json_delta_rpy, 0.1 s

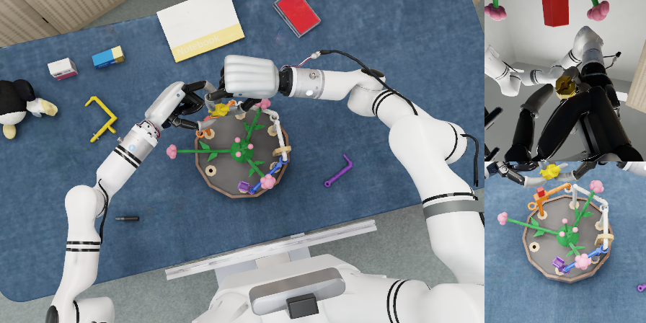R 412 43 279, -48 67 -57, 29 73 62, 23, tips -21 101 115, -37 122 138, -30 83 79, -44 83 63, -60 81 54. L 414 52 272, -38 -92 13, 93 -38 2, 33, tips 18 96 123, 42 125 141, 32 81 77, 43 81 61, 56 86 48. Camera 225 42 1008, 10 -2 -99, -24 -97 0

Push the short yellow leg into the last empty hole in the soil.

{"right": {"grip": 0.00}, "left": {"position": {"x": -0.4, "y": -0.5, "z": -0.4}, "grip": 0.40}}
